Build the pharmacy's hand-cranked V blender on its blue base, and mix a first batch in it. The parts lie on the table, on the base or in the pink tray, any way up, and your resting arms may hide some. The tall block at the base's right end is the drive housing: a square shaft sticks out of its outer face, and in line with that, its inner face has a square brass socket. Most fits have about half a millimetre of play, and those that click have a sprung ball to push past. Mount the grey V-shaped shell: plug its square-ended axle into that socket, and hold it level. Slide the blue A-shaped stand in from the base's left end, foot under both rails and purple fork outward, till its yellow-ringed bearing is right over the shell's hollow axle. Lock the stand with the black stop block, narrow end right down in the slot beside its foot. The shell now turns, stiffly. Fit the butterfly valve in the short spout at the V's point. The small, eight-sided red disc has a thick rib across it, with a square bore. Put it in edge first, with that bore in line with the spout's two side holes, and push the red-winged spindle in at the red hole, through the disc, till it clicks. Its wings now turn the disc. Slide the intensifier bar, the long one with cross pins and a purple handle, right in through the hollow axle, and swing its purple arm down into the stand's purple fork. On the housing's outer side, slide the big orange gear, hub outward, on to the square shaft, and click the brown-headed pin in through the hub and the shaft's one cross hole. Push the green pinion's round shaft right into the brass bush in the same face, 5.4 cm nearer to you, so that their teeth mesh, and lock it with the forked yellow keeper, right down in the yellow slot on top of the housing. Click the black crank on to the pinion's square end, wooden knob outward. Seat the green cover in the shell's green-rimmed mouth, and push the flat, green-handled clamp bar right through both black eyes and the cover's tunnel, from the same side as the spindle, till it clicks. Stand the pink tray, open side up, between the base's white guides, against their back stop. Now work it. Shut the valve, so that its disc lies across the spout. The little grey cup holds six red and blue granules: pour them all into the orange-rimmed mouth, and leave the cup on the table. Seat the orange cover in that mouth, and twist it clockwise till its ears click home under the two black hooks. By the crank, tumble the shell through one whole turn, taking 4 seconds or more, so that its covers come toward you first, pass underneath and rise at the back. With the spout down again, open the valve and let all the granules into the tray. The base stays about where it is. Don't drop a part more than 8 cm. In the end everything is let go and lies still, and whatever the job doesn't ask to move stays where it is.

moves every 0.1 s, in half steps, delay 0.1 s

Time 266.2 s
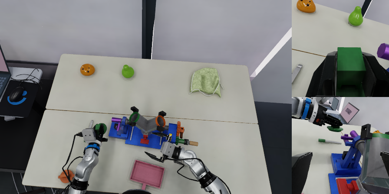C562 R503724316409513539535476591081e570719258 L447735347505526596594466504022e432738263

L552422560479496450490
L581428538482510457490
L594434524485516463490
L598448508492518473490
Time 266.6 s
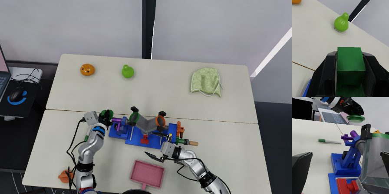C562 R503724316409513539535476591081e570719258 L459724354515533593584446505022e440734277

L599456502497520479490e555484538
L585474496500516486490
L573480496501512490490
L549490499505504497490
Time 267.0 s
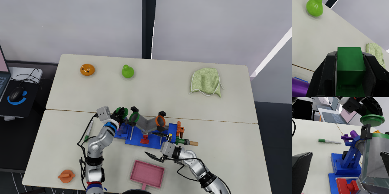C562 R503724316409513539535476591081e570719258 L475721353529535589578438499022e448733282

L542492500506502499490
L522488501506500499490
L510484501506500499490
L502482502506498499490
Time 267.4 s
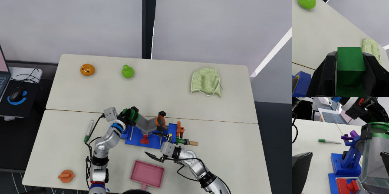C562 R503724316409513539535476591081e570719258 L480723353530534589578437498022e451734282

L502482502506498499490
L499482504506500499490
L499482504
L500484502
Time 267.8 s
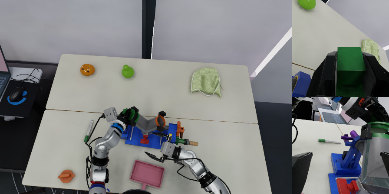C562 R503724316409513539535476591081e570719258 L481722353531533589577437497022e451734282

L500490502
L498492502
L498494502
hold
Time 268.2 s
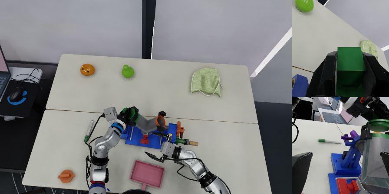C562 R503724316409513539535476591081e570719258 L481720353531532590578437496022e451733282

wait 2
L500500500500498502490
L500502498
L505508497
L511512495
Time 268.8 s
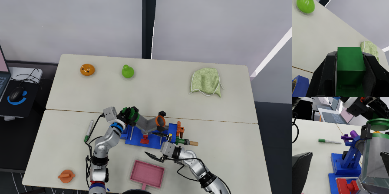C562 R503724316409513539535476591081e570719258 L480720353530532590578437496022e451733282

L511514495
L510512497
L511512495
L511512495
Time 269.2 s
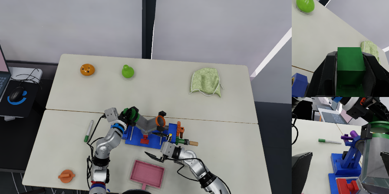C562 R503724316409513539535476591081e570719258 L482722353529532590578438497022e452734282

L509512495
L508510497
L510512497
L511512495
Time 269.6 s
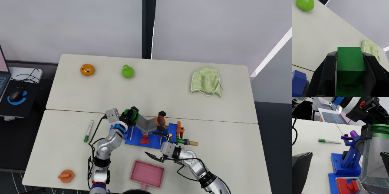C562 R503724316409513539535476591081e570719258 L482723352529532590578438497022e452735281

L511512495
L511514495
L511514495
L511514495
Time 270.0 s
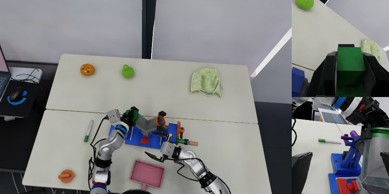C562 R503724316409513539535476591081e570719258 L484725352529532590578438497022e453736281

L508510497
L509510495
L507510495
L509512495498504502490
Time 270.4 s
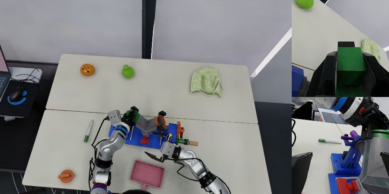C562 R503724316409513539535476591081e570719258 L484725352529532590578438497022e453737280

L507510495
L507510497
L505508497
L505508497
L505508497
L507508497
L505508497
L505508497
L504506499
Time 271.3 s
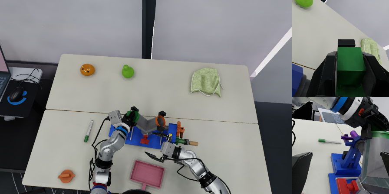C562 R503724316409513539535476591081e570719258 L485725351530531590578438496022e453737280

L502506498
L502506498
L502506498
L500502500500500500516
L500500502500500500516
L483480506500498500513
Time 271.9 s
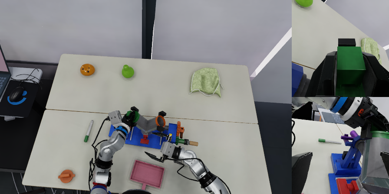C562 R503724316409513539535476591081e570719258 L486727351531533589579438495034e453736280

L462454515
L436440523502484488500
L419442529501476480500
L390454533497456463500
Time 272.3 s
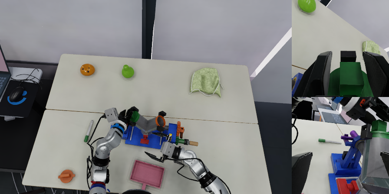C562 R503724316409513539535476591081e570719258 L476720355524532592576435503036e451733282

L365460537497440453500
L346476528492430442500
L338490519491424438500
L334512502487422434500
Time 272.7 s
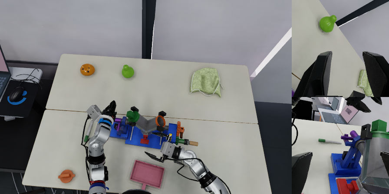C562 R503724316409513539535476591081e570719258 L455718359502534594551418528036e451732283

L338528491484422431500
L348548474482424429500
L362564462478426426500
L384580449479430424500
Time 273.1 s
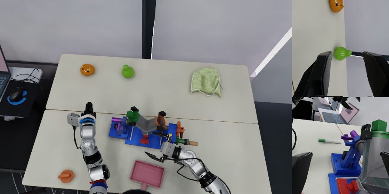C562 R503724316409513539535476591081e570719258 L430726356478549584497413550036e451732283

L401592441477432424500
L431598435475436422500
L447604432473438421500
L475598436476444426500
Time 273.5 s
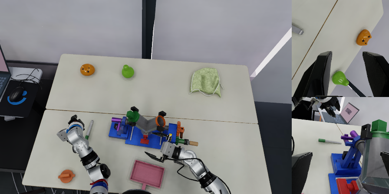C562 R503724316409513539535476591081e570719258 L416744345478573565441437550036e451733283

L491590438478448430500
L508576447481456437500
L513566451482460441500
L522552461485466449500
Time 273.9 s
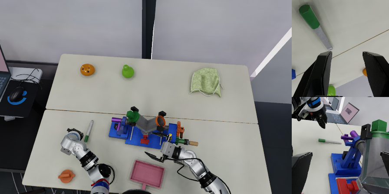C562 R503724316409513539535476591081e570719258 L417760335494586550410473535036e452733283

L523542467486472458500
L522530477490478468500e511492508
L519520482492482475500e511490510
L510510489494490485500
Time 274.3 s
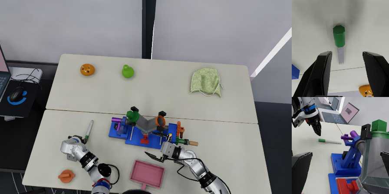C562 R503724316409513539535476591081e570719258 L421767330507589545403497523036e453733283

L499500494497494495500
L498494502
L495490503
L495490503
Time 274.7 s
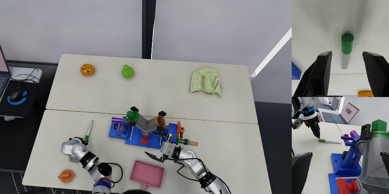C562 R503724316409513539535476591081e570719258 L422769329509590543402500520036e454733283

L495488503
L495490503
L497492504
L498496502
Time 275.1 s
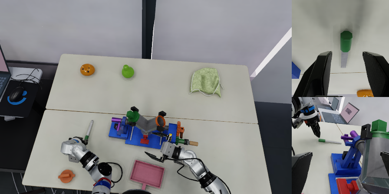C562 R503724316409513539535476591081e570719258 L421767329508590543402499520036e454732284

hold
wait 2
L503518508
L505534519
L507542523
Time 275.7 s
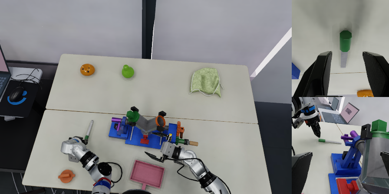C562 R503724316409513539535476591081e570719258 L421769330507590542402498520036e453732284

L507542523
L508534517
L508526515
L507514509503498496465
